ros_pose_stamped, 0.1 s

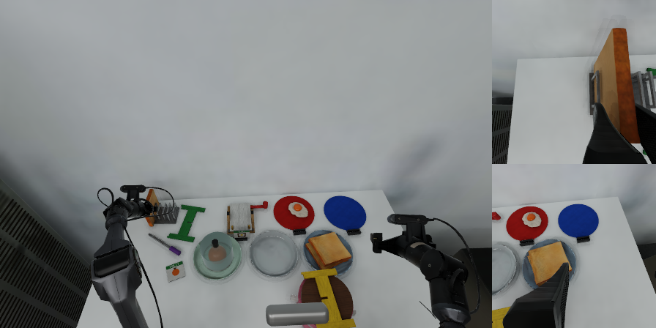R 261 -364 262, 69 -9 -71, -11 -99 1, 98. L 526 452 101, 58 -2 -82, -5 -100 -1, 30. Camera -101 59 959, 70 -2 -71, -5 -100 -2
right_pose: {position: {x: 0.2607, y: -0.3639, z: 0.2618}, orientation: {x: 0.924, y: -0.050, z: 0.377, w: 0.028}}
right_gripper: {position: 0.0981}
left_pose: {position: {x: 0.5257, y: 0.4517, z: 0.1013}, orientation: {x: 0.953, y: -0.025, z: 0.303, w: 0.001}}
left_gripper: {position: 0.0298}

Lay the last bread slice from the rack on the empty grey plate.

right_pose: {position: {x: 0.2607, y: -0.3639, z: 0.2616}, orientation: {x: 0.924, y: -0.050, z: 0.377, w: 0.028}}
right_gripper: {position: 0.0991}
left_pose: {position: {x: 0.5264, y: 0.4476, z: 0.1022}, orientation: {x: 0.952, y: -0.030, z: 0.304, w: 0.003}}
left_gripper: {position: 0.0287}
